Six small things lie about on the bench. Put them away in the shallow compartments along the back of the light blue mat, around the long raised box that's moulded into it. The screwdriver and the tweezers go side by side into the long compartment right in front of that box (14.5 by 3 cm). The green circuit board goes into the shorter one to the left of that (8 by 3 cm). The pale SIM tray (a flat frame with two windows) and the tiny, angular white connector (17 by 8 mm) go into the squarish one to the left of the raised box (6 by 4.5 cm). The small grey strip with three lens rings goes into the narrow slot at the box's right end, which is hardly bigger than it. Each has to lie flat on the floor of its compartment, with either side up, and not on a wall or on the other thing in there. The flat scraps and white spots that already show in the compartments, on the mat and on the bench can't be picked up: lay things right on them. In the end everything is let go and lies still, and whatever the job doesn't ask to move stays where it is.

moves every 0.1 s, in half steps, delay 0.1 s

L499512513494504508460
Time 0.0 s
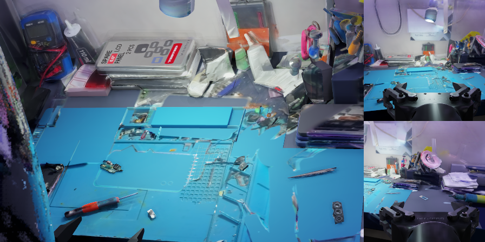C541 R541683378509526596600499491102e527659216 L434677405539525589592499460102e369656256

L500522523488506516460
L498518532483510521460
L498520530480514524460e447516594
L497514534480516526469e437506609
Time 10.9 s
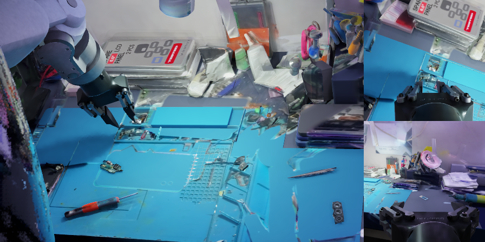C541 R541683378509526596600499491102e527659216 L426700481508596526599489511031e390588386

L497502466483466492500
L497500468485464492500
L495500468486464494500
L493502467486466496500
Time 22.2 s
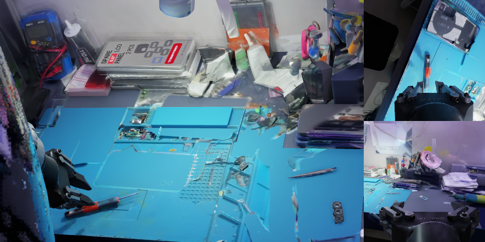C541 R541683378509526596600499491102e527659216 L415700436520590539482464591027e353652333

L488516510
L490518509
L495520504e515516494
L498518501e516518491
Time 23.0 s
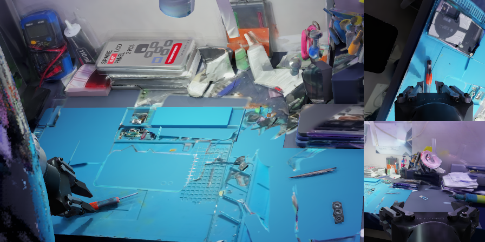C541 R541683378509526596600499491102e527659216 L413707437520590539482464592027e355655331

L498508501
L498506501
L498506501500500500494
L498502501500500500494
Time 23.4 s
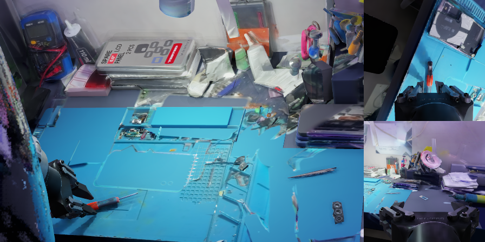C541 R541683378509526596600499491102e527659216 L413708437520590539482464591026e356656331

L498502501498500501488
L498502501500500500488
L499500502500500500490
L499500498500500500492
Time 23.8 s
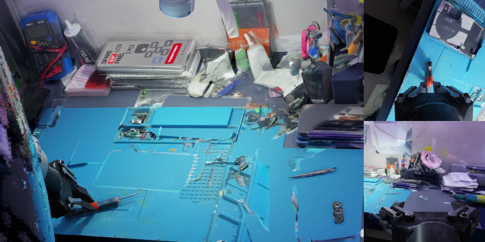C541 R541683378509526596600499491102e527659216 L413708437520590539482464592014e356656331

L500500500500500500495
L500500500500500500495
L500500500500500500504
hold
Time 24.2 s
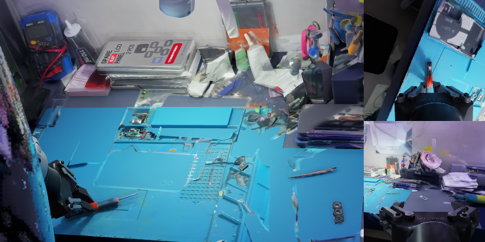C541 R541683378509526596600499491102e527659216 L413708437520590539482464592014e356656331

hold
hold
L500488500
L500478500
L512466513500506500500
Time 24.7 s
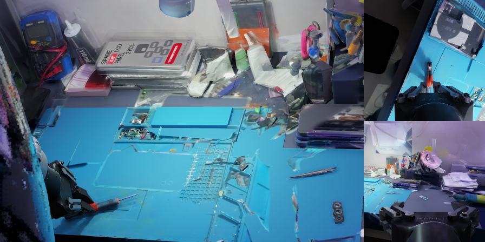C541 R541683378509526596600499491102e527659216 L413708437520590538482465592014e356655332

L524460525500510500500
L535470536501512502500
L543482542501512502500
L550490546500510500500
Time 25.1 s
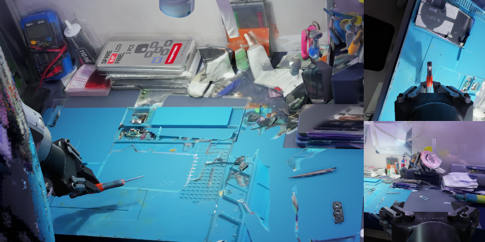C541 R541683378509526596600499491102e527659216 L419701442522590537489465593014e359653339

L548494547500510500500
L550498546498512501500
L548498547498510501500e534478555
L548498547500510500500e534476553
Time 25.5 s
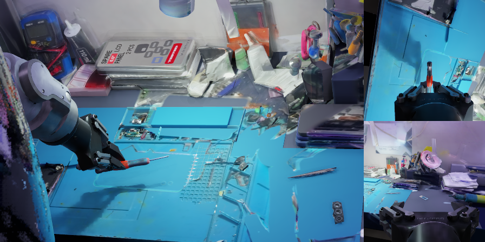C541 R541683378509526596600499491102e527659216 L430699452526590535496465594014e368652350

L546500545500510500500
L550504544498510501500
L547504547500510500500
L547506547500510500500
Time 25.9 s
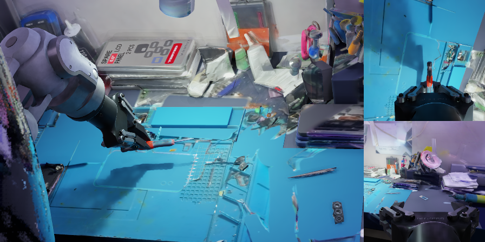C541 R541683378509526596600499491102e527659216 L440699461528590533504465593014e376648360

L545508548498510501500e546470545
L536506538500510500500e536470538
L521506529501510502500
L521512523498510501500
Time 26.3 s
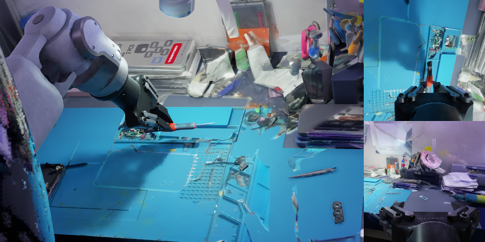C541 R541683378509526596600499491102e527659216 L449700469531590531512464593014e385643368

L525510524500510500500
L510508514
L507512510500504500500
L510512512500508500500
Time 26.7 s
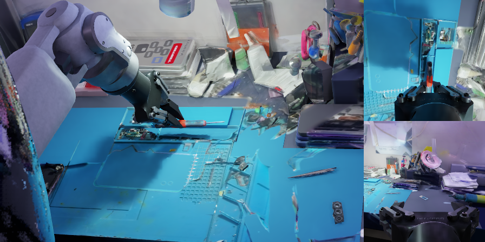C541 R541683378509526596600499491102e527659216 L453702473533590529517465592014e391641371

L510514512500508500500
L502508508
L499508502
L501510502
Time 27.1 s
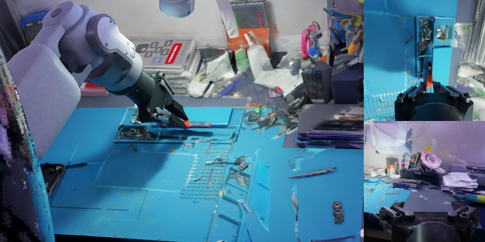C541 R541683378509526596600499491102e527659216 L454704475534590527521465591014e393640373

L502514501500502500500
L502514499
L500512500
L500510500
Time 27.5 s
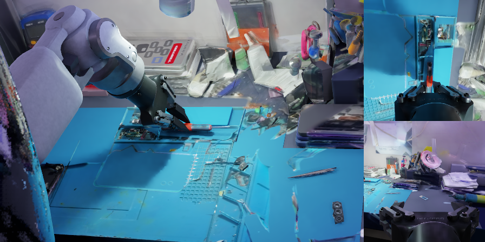C541 R541683378509526596600499491102e527659216 L455706475534590527521464591014e394640373

L500508500
L499504498
hold
hold
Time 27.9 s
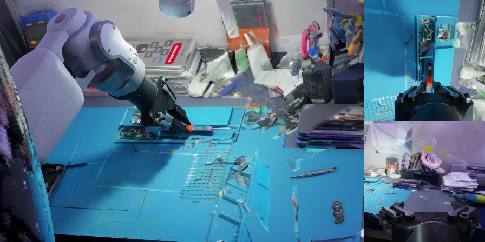C541 R541683378509526596600499491102e527659216 L455707475534590527522464591014e394640373

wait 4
L498500501500500500514
L500500500500500500509
L500500500500500500506
hold
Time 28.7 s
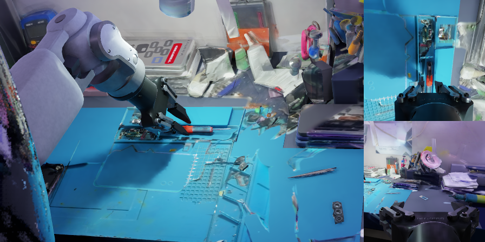C541 R541683378509526596600499491102e527659216 L454707475534590527522464591023e394640372

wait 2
L498490499
L495480497
L502470485505510505500
L511462474513518509500
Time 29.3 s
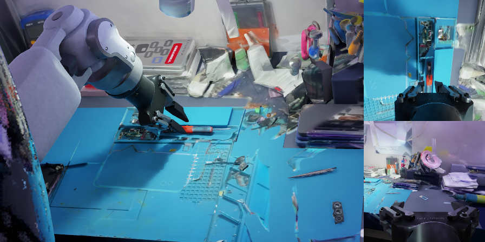C541 R541683378509526596600499491102e527659216 L454705474534590527523464591023e392640372

L531472462515522510500
L545482452513522511500
L550490449514522513500
L550492450514522513500
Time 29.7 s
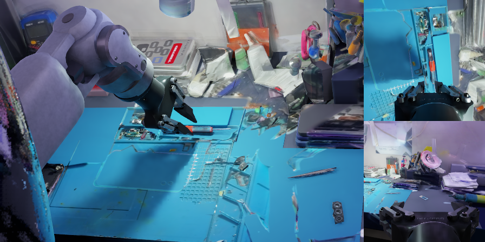C541 R541683378509526596600499491102e527659216 L460700465530590532540458581023e388643369

L550494450512522513500
L549494451513522515500
L550494450512522513500e494494502
L554496447512522513500e497492505
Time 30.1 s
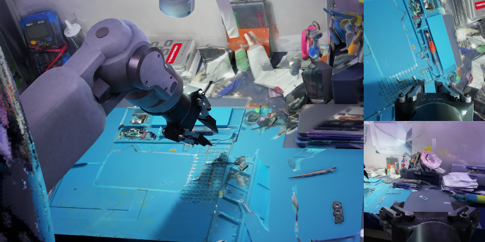C541 R541683378509526596600499491102e527659216 L468700457526590535555456571023e387644368

L549492453514522515500
L551490452513522515500
L552492450510522514500
L553492452512522513500
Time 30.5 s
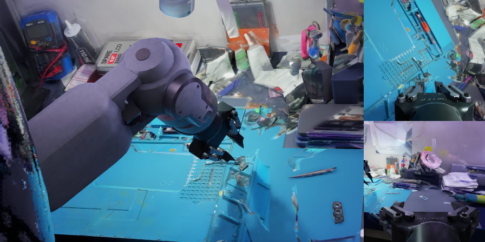C541 R541683378509526596600499491102e527659216 L478700447522589539569458558023e388644369

L549496453513522515500
L552496450511522516500e522482519
L551496452511522516500e525476522
L550496455511520516500
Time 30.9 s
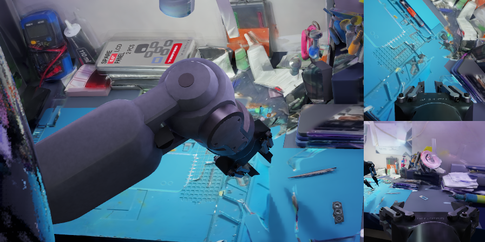C541 R541683378509526596600499491102e527659216 L487699437518588543582462543023e392642371

L549500453511520516500
L551500452511522516500
L549500453509522516500e543476521
L549498453509520516500e546468524
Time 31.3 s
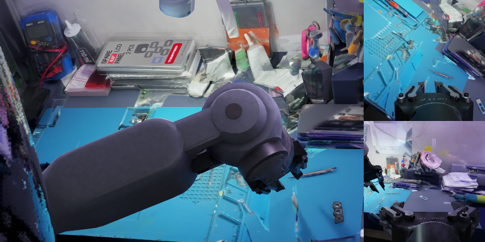C541 R541683378509526596600499491102e527659216 L497700428514587547591470528023e400640373

L528496475507510510500
L520498482505512511500
L517498485509516516500
L527496478509520518500e540458524
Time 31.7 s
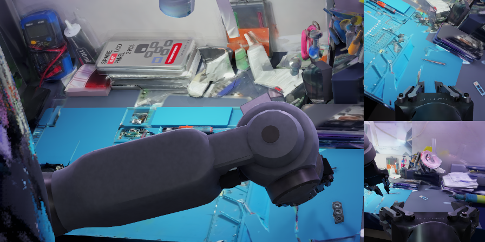C541 R541683378509526596600499491102e527659216 L503700422511586550596478516023e406636376

L525500478507518519500e541450526
L513494496507510510500
L510500491505508509500
L512498490505510511500e525464514
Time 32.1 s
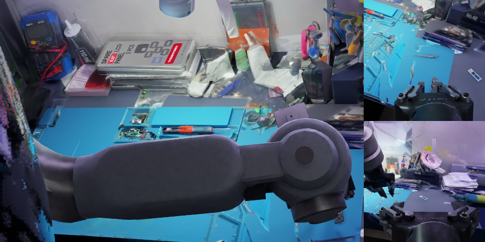C541 R541683378509526596600499491102e527659216 L507700418508585553599488505023e413630380

L518496489505510509500e530456517
L510494497504508507500
L509498495504508507500
L510498493505508509500e527468509
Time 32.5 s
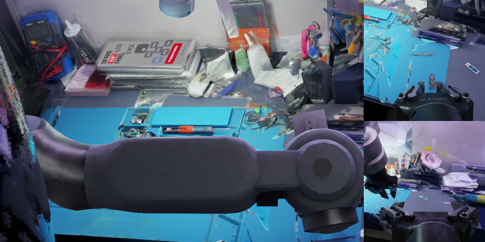C541 R541683378509526596600499491102e527659216 L510700415506584554600494498023e418624382

L512498492505508509500e530458510
L508494500504504505500
L502498501
L501498504
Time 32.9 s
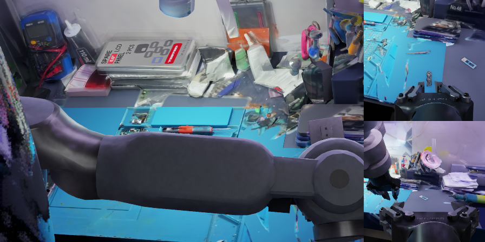C541 R541683378509526596600499491102e527659216 L512700414505583556600499494023e422620383

hold
hold
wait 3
L501506510
L502512522
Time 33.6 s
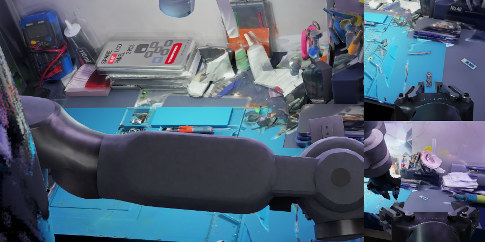C541 R541683378509526596600499491102e527659216 L512700414504583556600499494023e422619383

L499518527
L498522521e505486503
L499518511e507480504
L500510515
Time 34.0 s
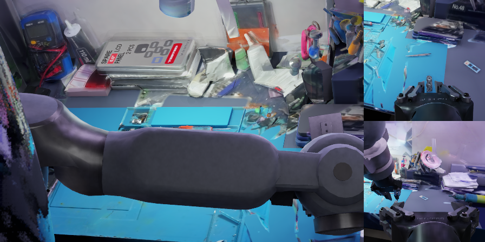C541 R541683378509526596600499491102e527659216 L512703418504583556600499494023e423619383

L501512512
L498514509
L499512502
L500514500e507490502
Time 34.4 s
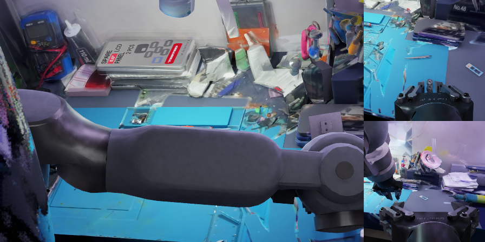C541 R541683378509526596600499491102e527659216 L512705421504583556600499494023e424618383

L502516499e507490502
L501510504
L499506502
L500506500
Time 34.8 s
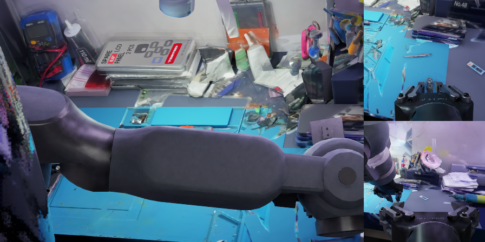C541 R541683378509526596600499491102e527659216 L512707421504583556600499494023e425617383

L499506498500502500494
L499506498500500500494
L498506499500500500489
L497506497500500500490
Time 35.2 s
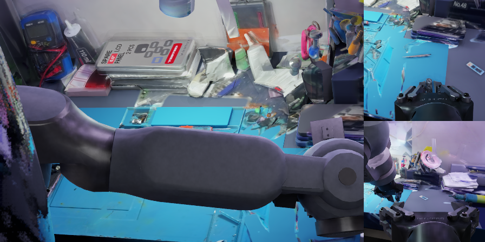C541 R541683378509526596600499491102e527659216 L512707421505583556600499494017e425617383

L497506497498500501491
L498504499498500501494
L498504499500500500495
L498504499500500500495
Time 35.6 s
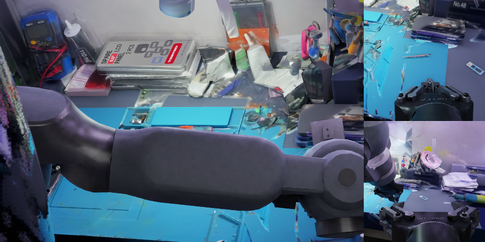C541 R541683378509526596600499491102e527659216 L513707421505582556600499494011e425617383

L498504499498500501504
L498504499
L498504499
L498504499
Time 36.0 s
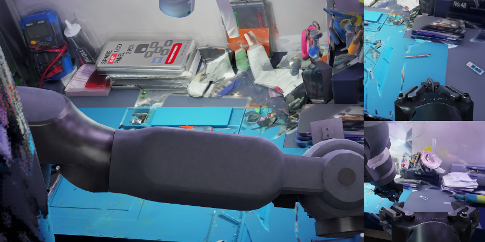C541 R541683378509526596600499491102e527659216 L513707421505583556600498493011e425617383

L498504499
L498504499
L498504499
L498504499
L498504499
L498504499
L498504499
L498504499
L498504499
L498492499
L498482499
L496464507504502499500
L499446519508506498500
L490448538508506498500
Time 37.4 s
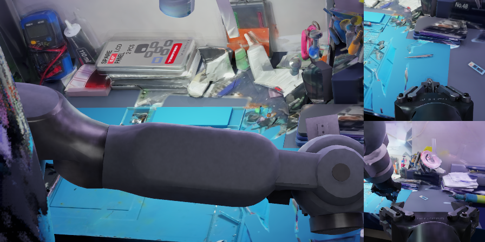C541 R541683378509526596600499491102e527659216 L510705421504583556600500493011e422615384

L484456552507504496500
L476468561507504496500
L477476560508506498500
L476480561508504498500
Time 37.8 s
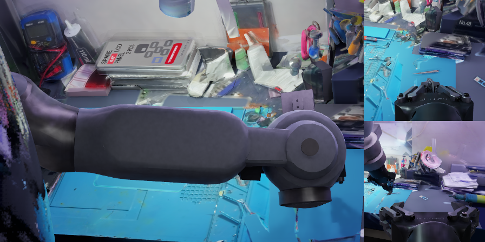C541 R541683378509526596600499491102e527659216 L505699431507580559599499489011e415611386

L474482563508504498500
L471482566508504498500
L471484566508504498500
L473484566508504498500
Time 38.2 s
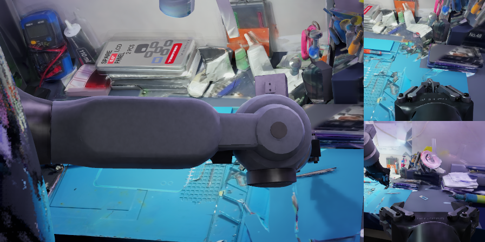C541 R541683378509526596600499491102e527659216 L499698443510578561599498486011e408609387

L471484566508504498500
L471484566508504498500
L470486564508502500500
L471486566508502500500e476506496
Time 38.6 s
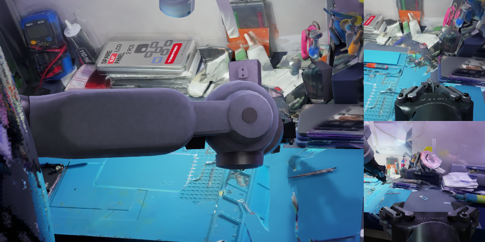C541 R541683378509526596600499491102e527659216 L493697454513576564598498483011e402608387

L471488566508504498500e474508497
L468492565508502498500
L470492564508504498500
L472494562506504498500
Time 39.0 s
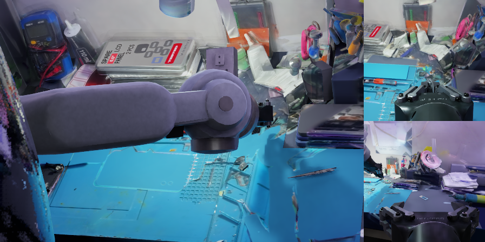C541 R541683378509526596600499491102e527659216 L487696467515573567598498480011e398608386

L465492566508502500500
L476494555508504500500
L481498543506504500500
L484504533508504500500e493516496
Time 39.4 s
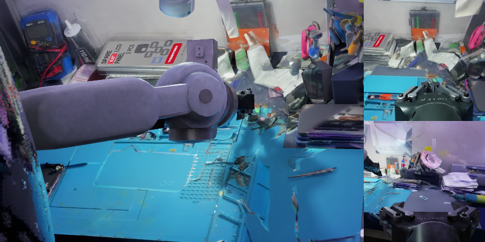C541 R541683378509526596600499491102e527659216 L481697477518570569597498477011e395609386

L484508532508502500500e493520496
L490516524506502498500
L500510521506502498500
L502508514506502498500
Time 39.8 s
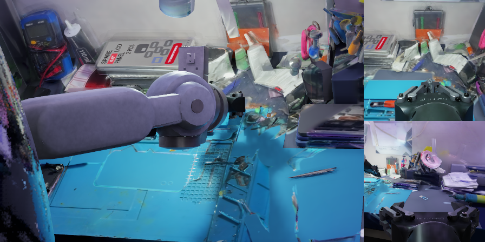C541 R541683378509526596600499491102e527659216 L477701482519567571597499475011e394612385

L504508507
L504508505
L507506504
L509500504
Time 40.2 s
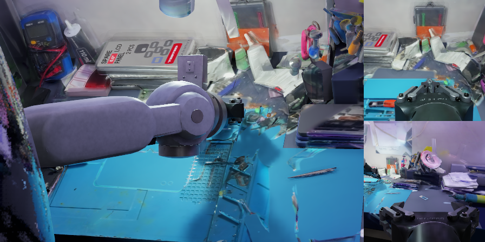C541 R541683378509526596600499491102e527659216 L477704483519566572597499475011e395614384

L507500504
L505500505
L504498501
L506496498
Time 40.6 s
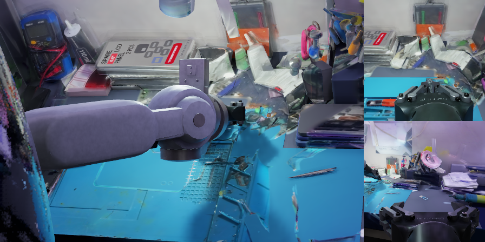C541 R541683378509526596600499491102e527659216 L477706483520566572597499475011e395615384

L506496498
L506496498
L504496501
L504496501
L504496501
L504496501
L504496501
L504496501
L504496501
L504496501
L502498501
L502498499
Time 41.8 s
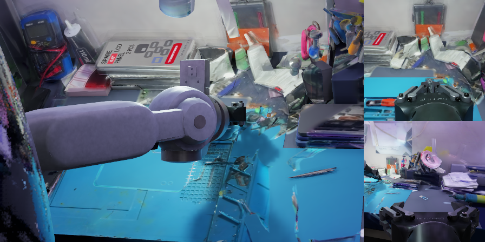C541 R541683378509526596600499491102e527659216 L477705483520566573597499474011e396615384

hold
hold
hold
hold
L499498502502502499514
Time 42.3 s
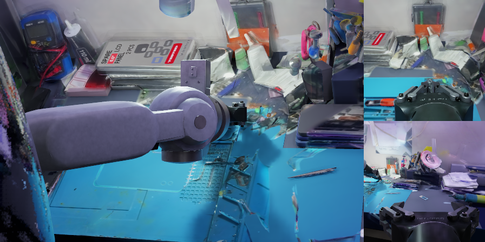C541 R541683378509526596600499491102e527659216 L478705483520566573597499474011e395615384

L499498502500502500510
L498502499500500500506
hold
hold
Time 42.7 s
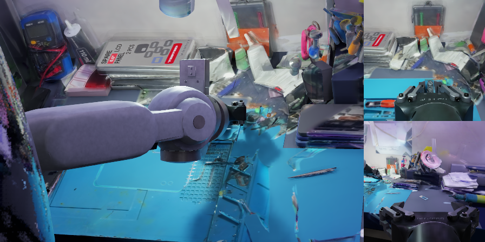C541 R541683378509526596600499491102e527659216 L478705483521565573596499474020e395615384

hold
L498494492
L496484487
L499472473494512508500
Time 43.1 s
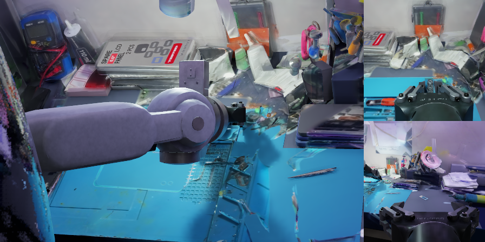C541 R541683378509526596600499491102e527659216 L477705482520565573596499474020e394614384

L506466463487524514500
L517466458487530514500
L526476451487530514500
L531488448488532516500
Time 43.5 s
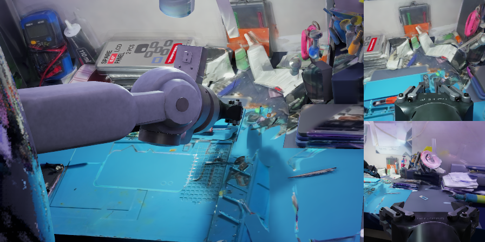C541 R541683378509526596600499491102e527659216 L479699474525574563590505457020e390606385

L534488451489534513500
L533492453489534511500
L535494453491532511500
L535496453492534508500
